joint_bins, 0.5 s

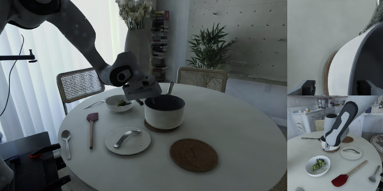R joints 36 43 -27 -111 16 166 15, 668 85 96, 33 -15 -93, 48 -82 31, 53. Camera 189 -600 484, 51 77 -38, 83 -56 -1

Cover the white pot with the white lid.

142 103 113 109 122 121 128 179
